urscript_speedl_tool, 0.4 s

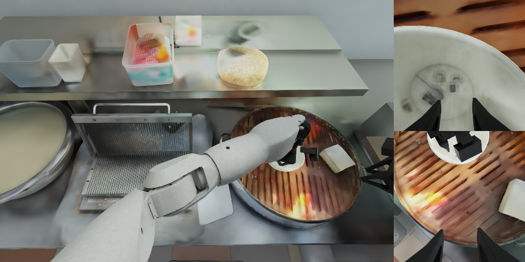R 497 535 216, -36 86 36, 72 1 70, 35. L 340 709 348, 13 99 -4, -32 0 -95, 33. Base. Camera 849, 0 82 57, 100 0 0

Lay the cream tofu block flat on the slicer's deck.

speedl(in_tool([0.000, 0.000, 0.000, 0.00, 0.00, 0.00]), a=5) # right
rq_move(154) # right
speedl(in_tool([-0.035, 0.033, -0.135, 0.01, 0.03, -0.04]), a=5) # left
rq_move(161) # left
set_base([0.000, 0.000, 0.000])
